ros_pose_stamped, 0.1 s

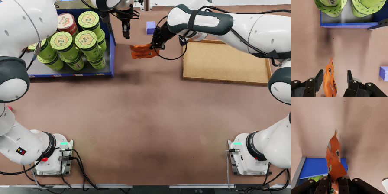R 490 -9 233, -5 57 -82, -100 -8 0, 15. L 511 109 315, 2 1 -100, 100 2 2, 50. Camera -91 13 1034, 35 1 -94, 0 -100 -1
right_pose: {position: {x: 0.4902, y: -0.0093, z: 0.2329}, orientation: {x: -0.699, y: 0.649, z: 0.222, w: 0.202}}
right_gripper: {position: 0.0149}
left_pose: {position: {x: 0.5111, y: 0.1094, z: 0.3149}, orientation: {x: 0.700, y: 0.714, z: 0.012, w: 0.004}}
left_gripper: {position: 0.0500}

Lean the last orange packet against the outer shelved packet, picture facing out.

right_pose: {position: {x: 0.5087, y: 0.0371, z: 0.2267}, orientation: {x: -0.680, y: 0.668, z: 0.216, w: 0.208}}
right_gripper: {position: 0.0000}
left_pose: {position: {x: 0.5102, y: 0.0875, z: 0.2945}, orientation: {x: 0.700, y: 0.714, z: -0.002, w: -0.001}}
